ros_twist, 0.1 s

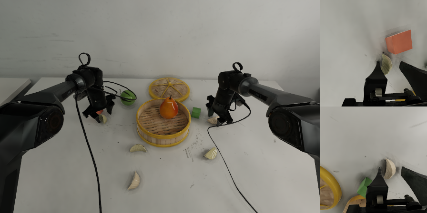R 500 -228 21, 11 -3 -99, -92 -38 -9, 54. L 514 257 21, 11 5 -99, 77 -63 6, 54. Camera 18 24 531, 74 -2 -67, 0 -100 2

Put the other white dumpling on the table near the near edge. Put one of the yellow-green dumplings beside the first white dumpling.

right_twist: {linear: {x: -0.001, y: -0.010, z: -0.018}, angular: {x: -0.04, y: -0.01, z: -0.03}}
right_gripper: {position: 0.054}
left_twist: {linear: {x: 0.000, y: 0.000, z: 0.000}, angular: {x: 0.00, y: 0.00, z: 0.00}}
left_gripper: {position: 0.054}
